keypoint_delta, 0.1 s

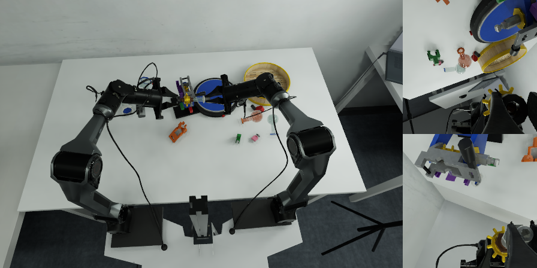R 19 710 519, -83 53 15, 7 38 -92, 14. L -109 698 503, 72 62 32, -8 -38 92, 26. Camera 924, -1 89 46, 100 1 0

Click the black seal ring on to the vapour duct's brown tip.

R500500500501506487499495512 L503500501502504486499495510
